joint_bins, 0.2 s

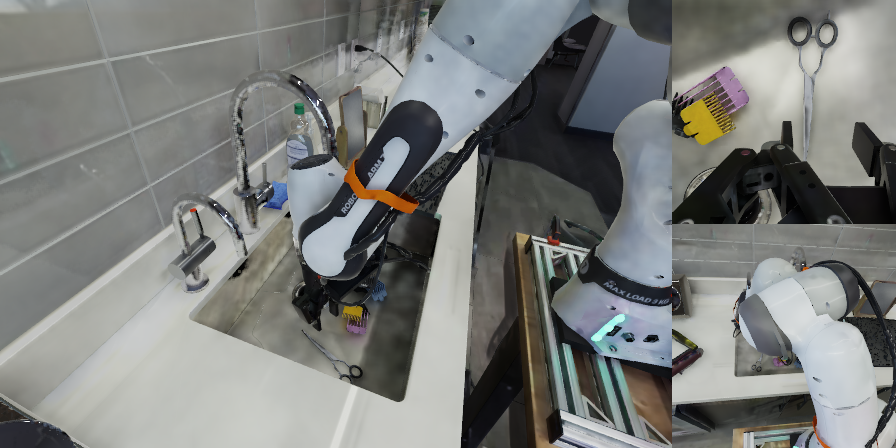R joints 37 37 -17 -123 33 149 12, 487 168 118, -14 6 -99, 35 94 1, 49. Camera 337 568 688, 26 -75 -60, -93 -37 5

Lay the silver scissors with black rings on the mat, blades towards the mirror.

127 132 131 127 132 136 127 122
